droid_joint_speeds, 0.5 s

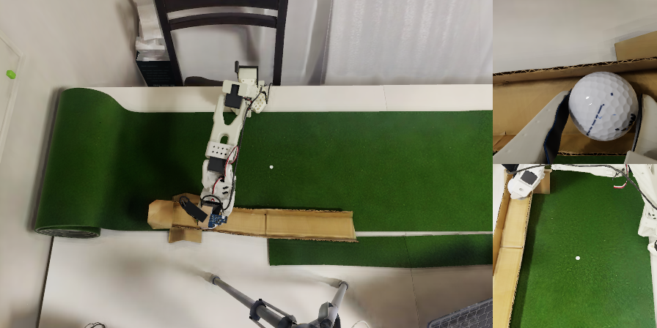R joints 11 30 -21 52 -86, 314 -66 57, 51 -7 -86, -15 -99 0, 43. Camera 457 19 834, -33 -2 -94, -3 100 -1

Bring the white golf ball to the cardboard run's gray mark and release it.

[0.00, -0.36, -0.14, 0.50, -0.01, 0.45]
